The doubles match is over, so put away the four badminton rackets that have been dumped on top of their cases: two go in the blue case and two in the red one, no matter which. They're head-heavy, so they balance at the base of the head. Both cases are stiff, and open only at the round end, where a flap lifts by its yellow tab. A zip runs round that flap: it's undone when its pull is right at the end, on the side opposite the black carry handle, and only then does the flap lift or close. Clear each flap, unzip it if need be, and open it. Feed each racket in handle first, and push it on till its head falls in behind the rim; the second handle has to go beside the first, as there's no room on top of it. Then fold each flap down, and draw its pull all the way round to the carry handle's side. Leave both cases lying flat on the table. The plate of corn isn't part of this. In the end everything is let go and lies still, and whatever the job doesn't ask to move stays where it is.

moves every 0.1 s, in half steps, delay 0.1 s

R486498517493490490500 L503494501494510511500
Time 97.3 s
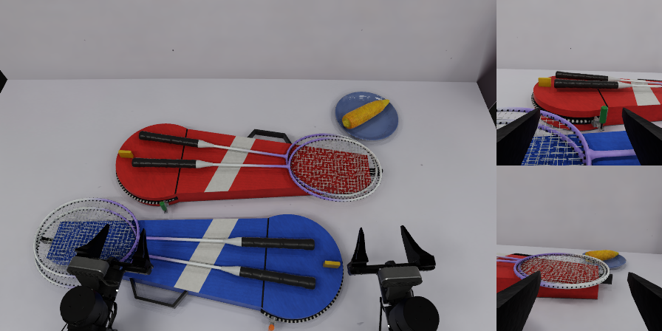C559 R572680321493490599600497507088 L430687321514501599599491486088

R473496532484480479500 L504490500486520522500
R461484540484474474500 L512478497485528529500
R459478541486472474500 L516478497484532532500
R462484542483472473460 L514482498484532533460
R462486542482472471460 L514482496484532533460
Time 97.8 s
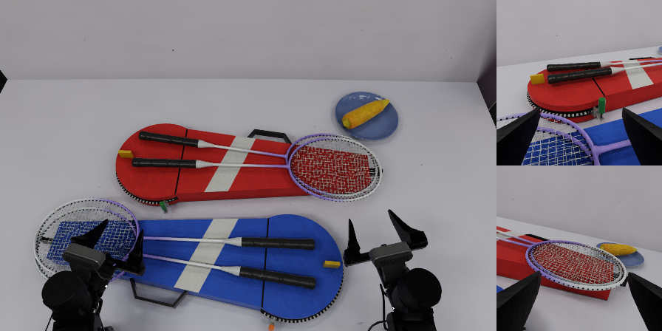C559 R565680330477507597596483523082 L430685322526517595596505472082

R462490542482472471460 L514484496484532533460
R461494540480472472473 L514488496483532534474
R461496540480472472486 L511494495482530532486
R461500540479472472495 L511496495484530532495
R463504539479472472500 L508498494484530532500
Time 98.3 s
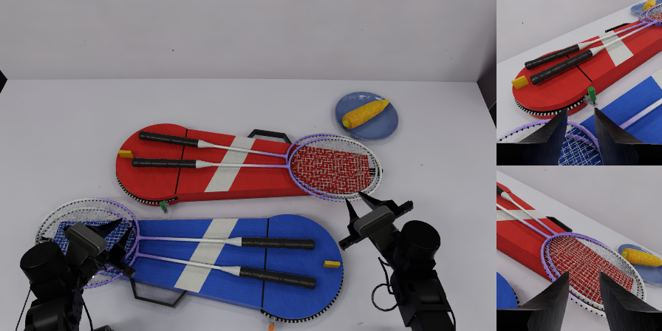C559 R555678341460531586581468549030 L432683322541541582582522448031

R462506537479472472500 L508500494484532532500
R462508537479472472500 L508502494482532532500
R464510536477472473500 L508504494482530532500
R464512536477472473500 L506506493482530532500
R463514534477472473500 L505506491482530532500
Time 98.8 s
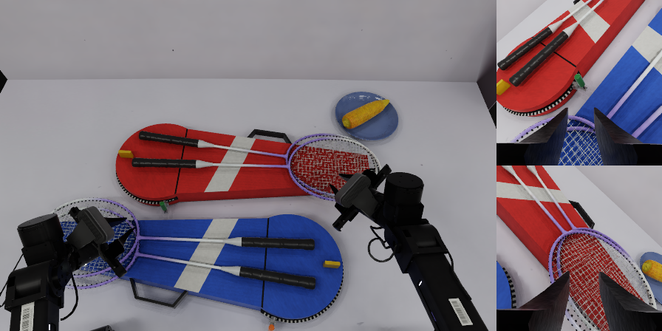C559 R547679351453554570561462570030 L434684322545563563562529427031

R465518534477472473500 L505506491484530532500
R467522535476474471500 L504508494484528532500
R468526536476474471500 L504510494481528531500
R469526534476472471500 L502510495481528531500
R469528534476472471500 L503510492481528531500
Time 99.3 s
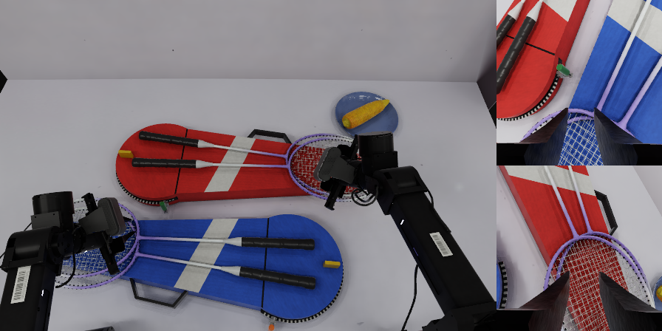C559 R539682359454572551539464585030 L434686321540579546539530413031

R468528532476474471500 L503510492481530531500
R473528528477476473500 L501508493482528528500
R479526521478480477500 L501506493485524525500
R483522516481482482500 L501504493487518519500
R490518507486488489500 L502500495492512510500
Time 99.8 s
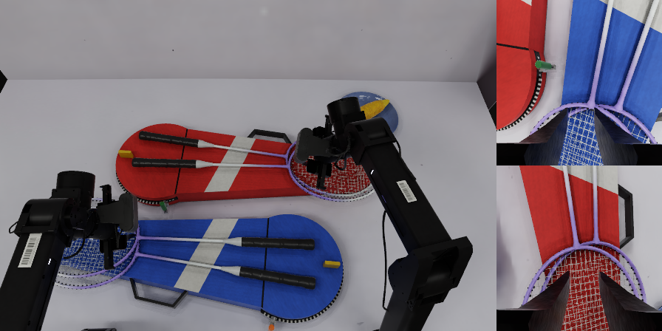C559 R532686368462587532515472595030 L435689320529592527515524404031

R493518503487492491500 L502500495493510510500
R492514506488492492500 L502500495493510510500
R488516508488492492500 L503500497491510509500
R491518504488492492500 L503500497493510508500
R491518504490492492500 L503500497493510508500
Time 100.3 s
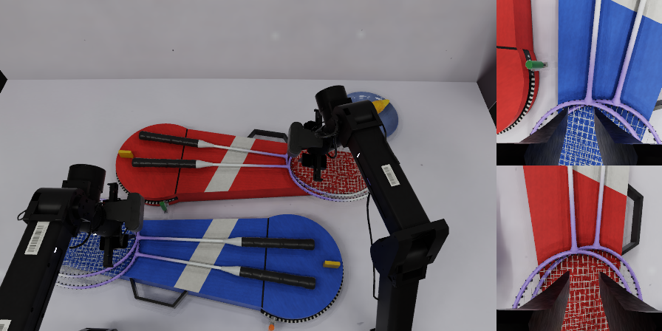C559 R530687370467591523506477597030 L435690320522595520505519402031

R492518506490492492500 L502500495493510508500
R493516503490494492500 L502500495494508507500
R495516498489496496500 L504498494495506504500
R498514495493498499500 L503496497
R500512496494500501500 L503496497
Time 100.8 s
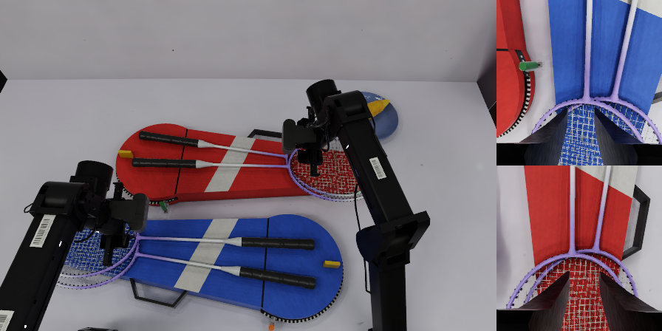C559 R528688372470594519501480598030 L434690320518597516500517401031

R499510498 L503496497
R499508498 L503498497
R499512498 L503498497
R499510498
R499506498
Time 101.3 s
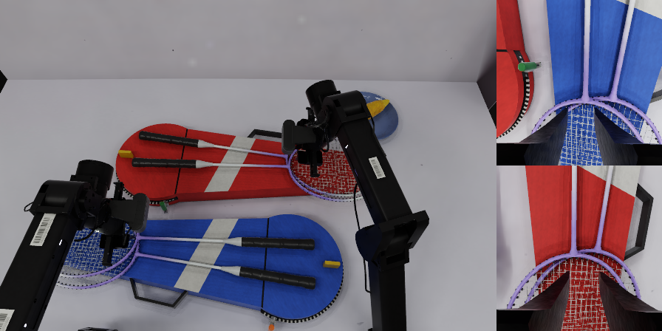C559 R528689371471594518501481598030 L435690320518597515500516401031

hold
hold
hold
R484516499501502497500 L513524500504500498500
R470534496501502493500 L524550500506502499500
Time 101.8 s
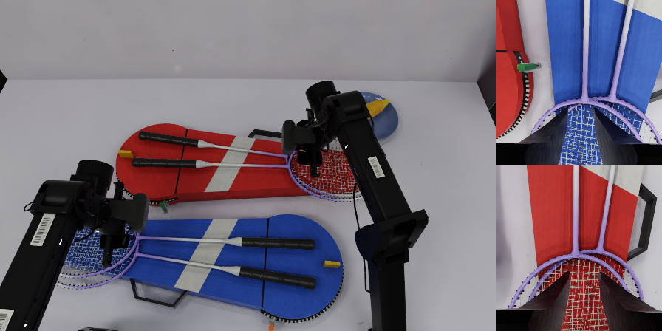C559 R528690371470594517501483599030 L435690319518597515499516401031

R459544497504502489500 L523556503506502499500
R461540500508502490500 L517548508506500499500
R474530505508502494500 L509540511506498499500
R483524510507502497500 L508536512
R492520510 L502520510503496501470
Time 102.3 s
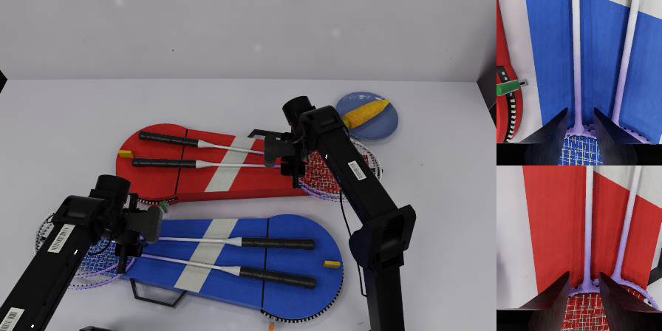C559 R520701370475595517501482598030 L440702319520596518497519402031

R493522510 L499510507503498501470
R494514507504500498470 L496504502501498502483
R498504505504500498470 L496504502501498502493
R499500503502500499483 L496504502501498502493
R501500502502500499493 L496504502501498502493
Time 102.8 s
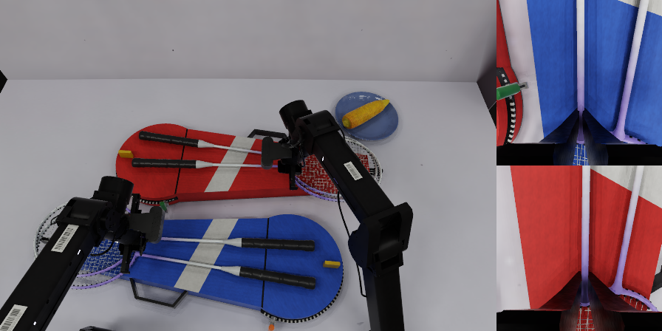C559 R519704371475595518501481598008 L440703320520596518497519402008

R501500502502500499493 L493474503
R498500501501500497493 L489444505
R499500503 L487422506
R511472504501506497493 L475448507499494503493
R521444503500510500493 L461478511496488502493
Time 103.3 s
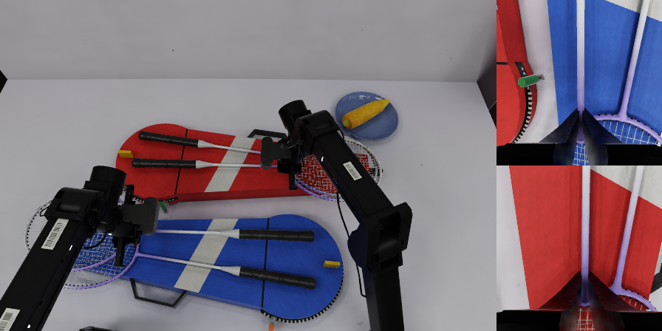C559 R519704371476595519501481598008 L438694322519596520499520402008

R530428504499512498493 L456494515498486501493
R550452495499522498493 L448494526501484502493
R565480484497530497493 L440492532503482501493
R576488483499536498493 L434494534502482499493
R576484487504538500493 L433494535502482499493
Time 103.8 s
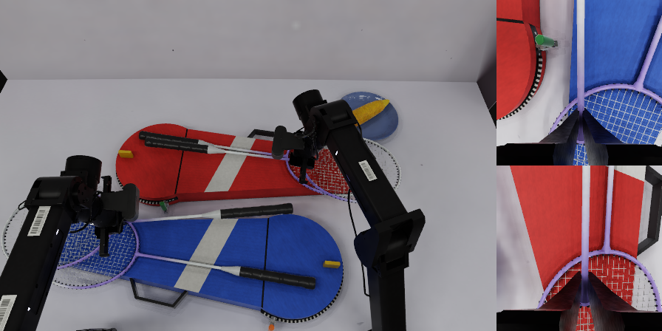C559 R531694370481596521519483597008 L424693327515597521515518403008

R575490486504538500493 L435494536502482499493
R573492486504538500493 L437494535502482499493
R573492486504538500493 L437492535502482499493
R574490484504538500493 L435494536502482499493
R574490484504538498493 L435494536502480499493
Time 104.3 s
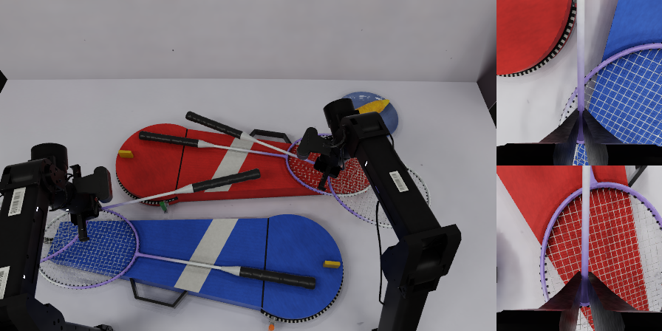C559 R546694366487596526543482588008 L410692335512597522529518406008

R574490484504540498493 L435496536502480499493
R574492484504540498493 L435496536502478499493
R576492483504540500493 L434496534502478499493
R576490483504540500493 L432496533503478501493
R576490483504542498493 L432498533503478501493
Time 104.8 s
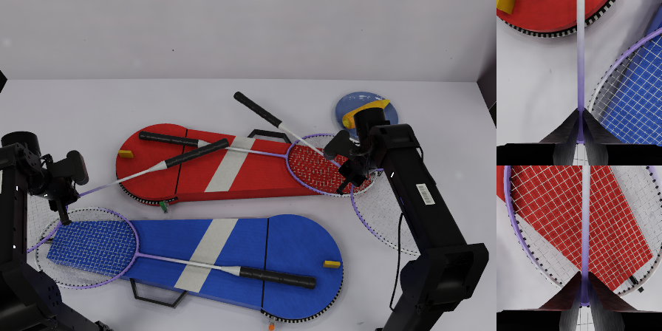C559 R566694360497596528570482569008 L393692343507597525545519413008

R575492481504544498493 L432500533502478499493
R575494481504544498493 L430500534500480500493
R577494480504540498493 L432500533500480500493
R577494480504536498493 L433502531500480500493
R576494479504534498493 L432504529499478498493
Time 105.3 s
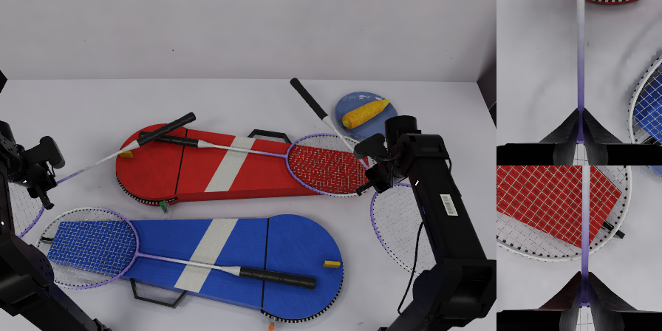C559 R581694356506596528587481546008 L378693351503596526557520421008

R574494479504534498493 L432504529499478498493
R574496479503536497493 L434506528499478498493
R576496479505536496493 L434506528499478498493
R575498477505536496493 L431506527499476498493
R575496477505538498493 L433508526499476498493
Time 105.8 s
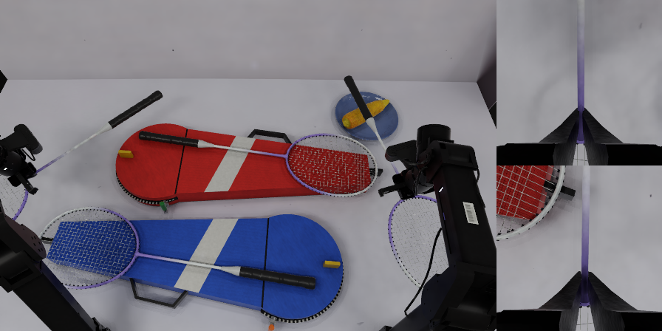C559 R599695350513596526596481520008 L362694359499596527570520432008

R570496479504536498493 L460506514497484499493
R560496482503532497493 L486504502497494499493
R551496486503524497493
R530496493503514497493
R526496495501512497493
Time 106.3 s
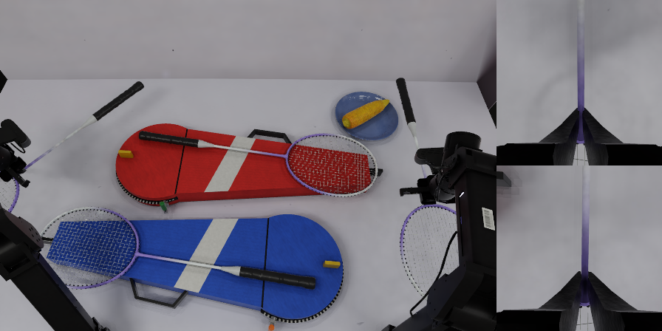C559 R613696346520595523598481496008 L355695361497596526576519438008

R525498493501512497493
R529496491501514497493
R525494493501512497493
R522496495501510497493
R520494495501510497493
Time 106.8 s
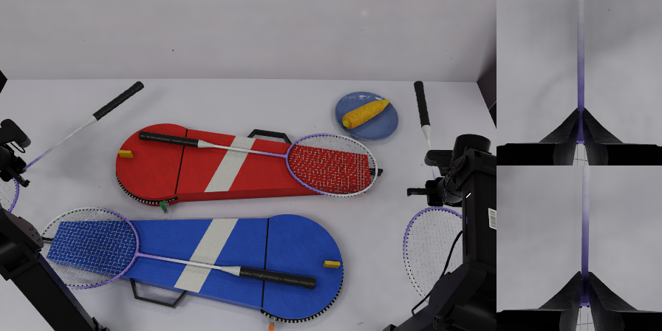C559 R617697344521595521598481489008 L355695361498596526576519438008

R521494497501510497493
R521494497501508497493
R516494497500506496493
R510492498
R506492499
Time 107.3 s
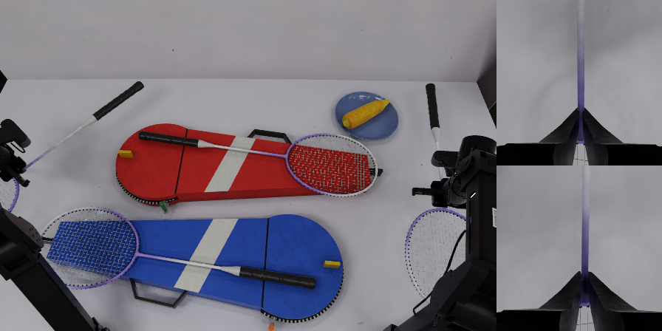C559 R620697343522595520597481483008 L355695361498596526576519438008

R506492499
R504492500
R504492500
R504492500
R503494501
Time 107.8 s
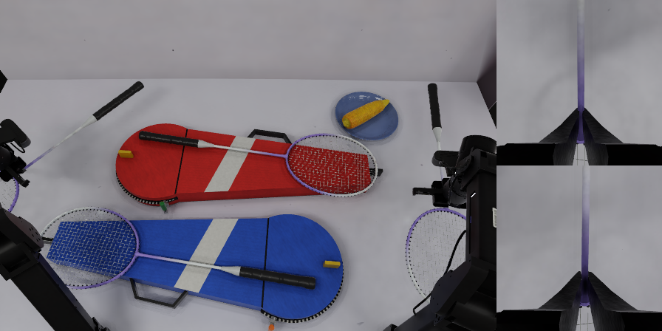C559 R620697343523595520597480483008 L355695361498596526576519438008

hold
hold
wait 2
R500528500 L500528500
R500554500 L500556500
R500572500 L499570503
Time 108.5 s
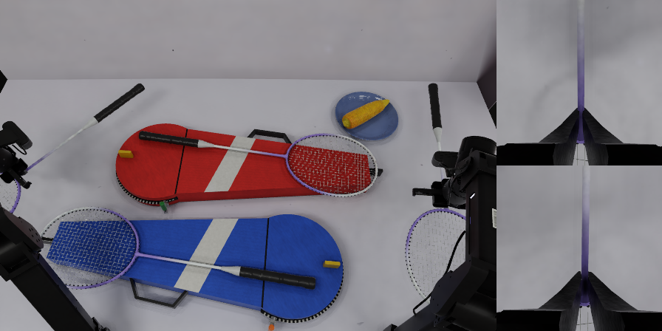C559 R620699343524595520596480483008 L355699361498597525576517437008

R502572504 L496562506
R502566505 L494554507506500504493
R503562507 L496550506506500504493
R502554505 L496542506
R502548505 L496534506
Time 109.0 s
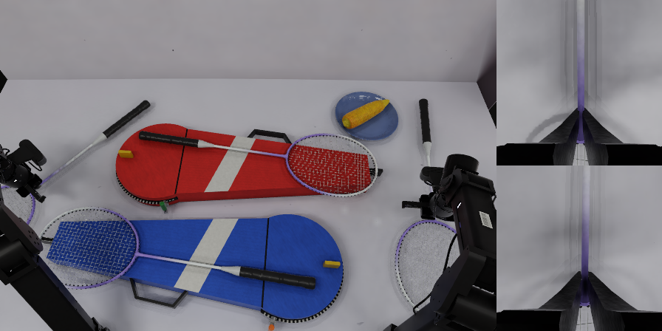C559 R620716343524595520596480483008 L356717360498597525576517437008

R502526504502500499523 L496514506503500503523
R502510504502500499523 L500500504503500501523
R501502502501500502517 L498496501501500502518
R500502500 L503498497
R496458495 L503454492
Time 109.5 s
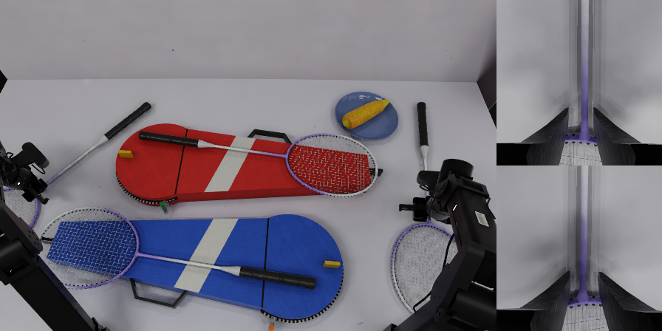C559 R620718343524595520596479483029 L355718361497596527576520438029

R492414493 L503410488
R459400506501486502500 L530394473500508500500
R427416518500472504500 L560410453497516499500
R415448521498468505500 L574442451497520497500
R428462520499474507500 L573462458497520497500
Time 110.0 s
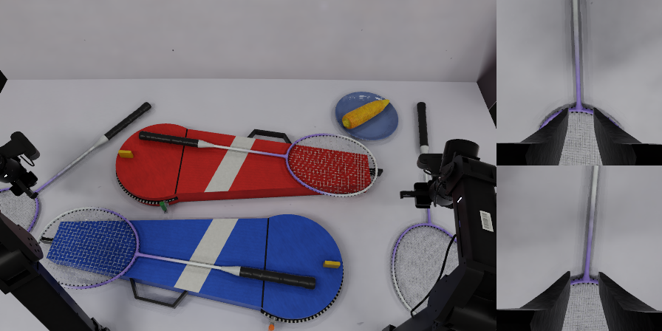C559 R613699346522594525597479492029 L360700356498596527573520434030

R432476520501472506500 L566476461499522498500
R431482523501466506500 L565482459500528500500
R428490524501460506500 L565486459500530500500
R427492527502460505500 L566490461500530500500
R427500527502460505500 L568492460502530499500
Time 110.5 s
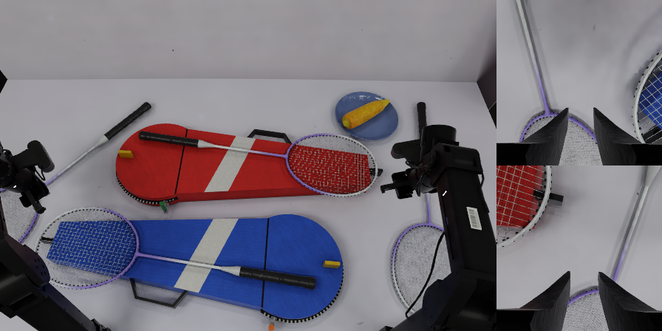C559 R597693352513594531597482516029 L375694347503597526560519422030

R426502530502460505500 L569494460502530499500
R426502531503460507500 L568494460502528499500
R425500532503460507500 L568494460500528500500
R426500530503462507500 L567494459500528500500
R424502530502462505500 L569496458500528500500
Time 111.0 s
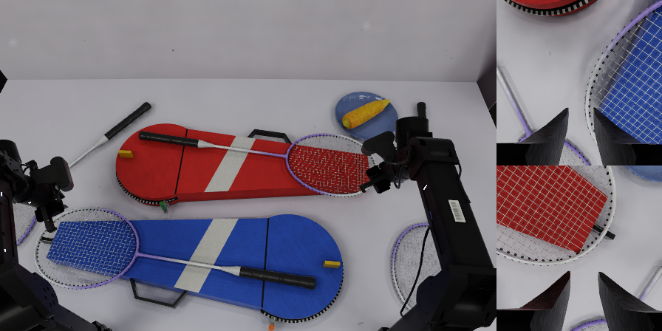C559 R580692358500594535588484544029 L390693337509596525542519411030

R426502530502460505500 L568496456499526498500
R425502528503460507500 L568496456499526498500
R425502528503460507500 L568496456499528498500
R423502529503460507500 L568496456499528498500
R422502527501460506500 L567496454499528498500
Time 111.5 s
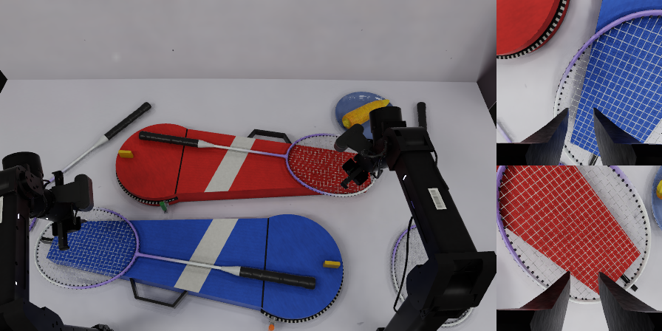C559 R563691365487592536573484567029 L405691328513596523523520405030

R423502524501460506500 L568496451500526500500
R422504522501460506500 L568496451500526500500
R425504523501460506500 L567496454499526498500
R425504523501460506500 L564498453499526498500
R424504521501460506500 L566498452499526498500
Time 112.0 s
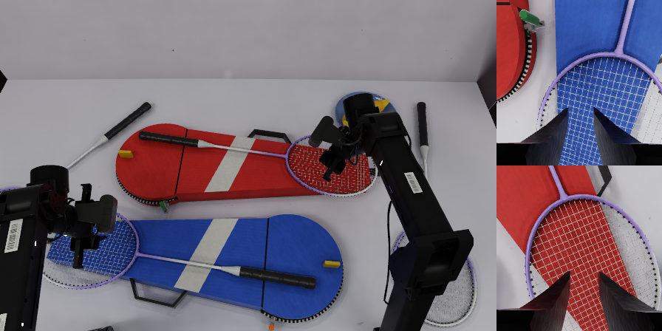C559 R546690372474591533550484585029 L420690319518596521503520402030

R450508510498474505500 L542500467499516498500
R455508507498476505500 L535500471497514499500
R457506511498476505500 L537500470497514499500
R448508511498474505500 L541498468500514500500
R466510502495482504500 L525500478498508501500
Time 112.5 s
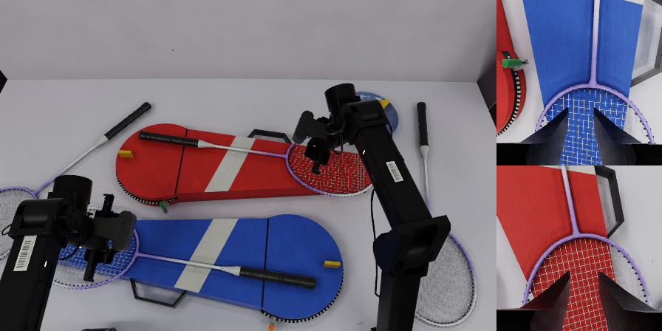C559 R534689376466590529532482593029 L431689312521596518488521403030

R472508502495486504500 L509502487
R475508503497486503500 L498502492
R470510503497486503500 L499502494
R474510501495488504500 L499502494
R476510500495488504500 L499502494
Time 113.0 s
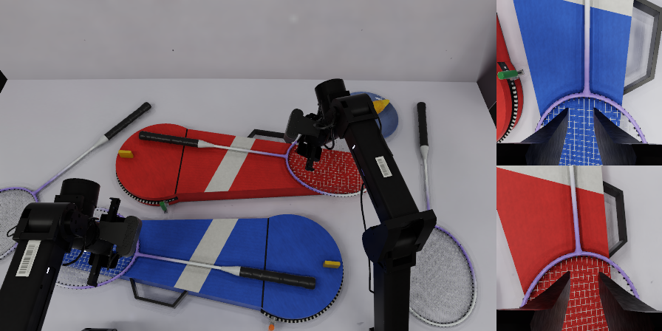C559 R529689378463589526523482596029 L433689310522596516486520403030

R478510499495488504500 L500502496
R476510500495488504500
R478510499495490504500
R485512496495492504500
R489512496495496502500
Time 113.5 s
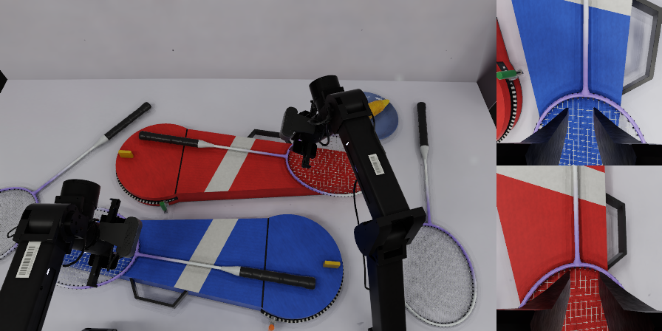C559 R525688379461589524517482597029 L433689310521596516486520403030

R492510497495496502500
R494512496
R493512494
R494512496
R494510496
